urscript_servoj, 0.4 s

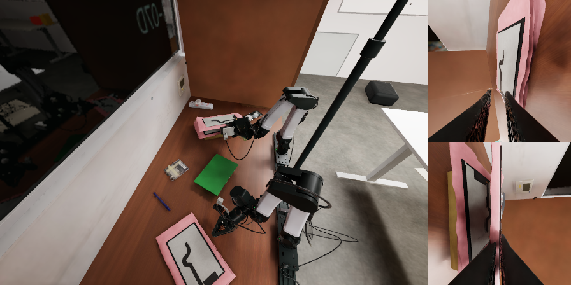R joints 12 85 23 36 51 -65, 350 -306 151, 73 -63 -27, 14 -25 96, 5. L joints -21 99 13 47 -61 55, 295 293 74, 66 68 -32, -21 -24 -95, 20. Camera 257 492 835, 15 -67 -73, -98 -21 0
servoj([0.2101, 1.4809, 0.4088, 0.6364, 0.8923, -1.1312]) # right
rq_move(242) # right
servoj([-0.3596, 1.7324, 0.2344, 0.8290, -1.0574, 0.9651]) # left
rq_move(198) # left

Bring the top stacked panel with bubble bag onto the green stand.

servoj([0.2380, 1.4753, 0.4173, 0.6216, 0.9029, -1.1240]) # right
rq_move(255) # right
rq_move(194) # left
